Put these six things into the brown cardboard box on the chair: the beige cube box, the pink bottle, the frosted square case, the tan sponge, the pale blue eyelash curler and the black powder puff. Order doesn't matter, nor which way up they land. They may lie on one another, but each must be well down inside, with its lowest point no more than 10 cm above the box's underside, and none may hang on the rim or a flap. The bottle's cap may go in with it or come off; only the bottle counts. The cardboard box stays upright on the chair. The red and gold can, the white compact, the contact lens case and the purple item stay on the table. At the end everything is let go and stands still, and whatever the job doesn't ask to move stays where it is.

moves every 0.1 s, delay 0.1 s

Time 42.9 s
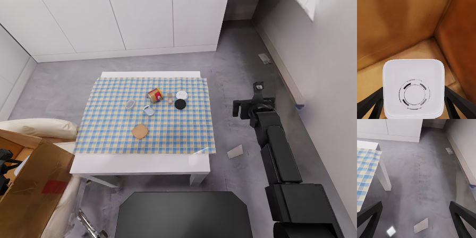C560 R574637345509554584599486499099e579610228 L365658282528586543580503441084e375561216

L499528497
L499523496498498499500
L501516495498499500514
L503510496498499500512
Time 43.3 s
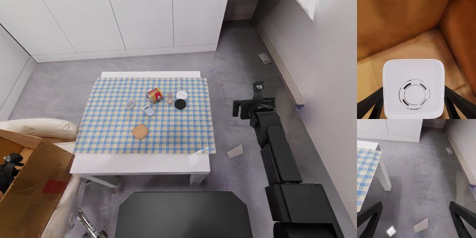C560 R574637345509554584599486499099e579610228 L364666282529586542581501442086e377567222

L504506498499500499509
L504505499
L503505498
L503506498
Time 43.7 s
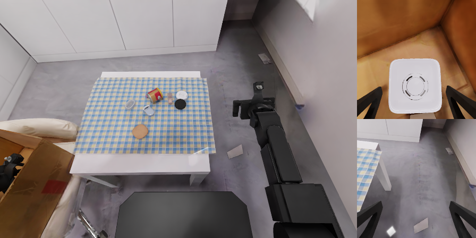C560 R574637345509554584599486499099e579610228 L364667282528586542582501442095e378567223

L503506498
L503506497
L504505498
L504505498
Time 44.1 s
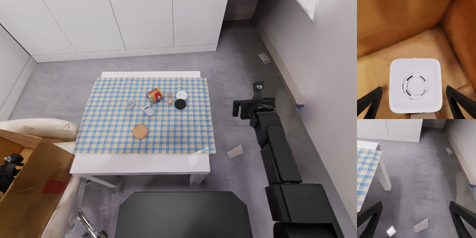C560 R574637345509554584599486499099e579610228 L363667281528586542582501442095e378567223

L504505498
L504505498
L504505498
L504505498
L504505498
L504505498
L504505498
L504505498
L504505498
L504505498
L503504498
L501503499
L500502499
hold
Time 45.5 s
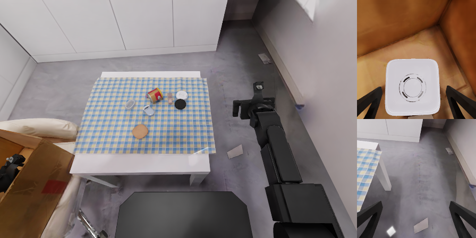C560 R574637345509554584599486499099e579610228 L364668281529586541582500442095e378568223

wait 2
L500493500
L500485500
L500466502
L495451503
L489431506502503504500
